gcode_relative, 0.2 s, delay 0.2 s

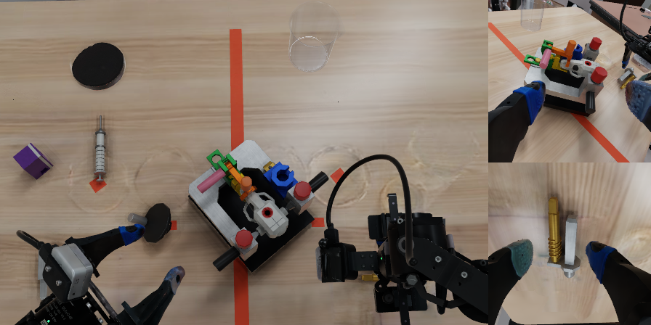R 216 -201 50, 2 -9 -100, 100 -1 2, 48. L 233 89 167, 62 -77 -16, -71 -63 31, 69. Camera 129 -4 816, 30 -1 -95, -4 -100 0

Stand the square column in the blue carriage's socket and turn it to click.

T1 G91 G1 X0.2 Y1.6 Z-11.3 A-1.4 B-2.5 C-1.4 S49.0
T2 G91 G1 X0.0 Y0.0 Z0.0 A0.0 B0.0 C0.0 S69.9
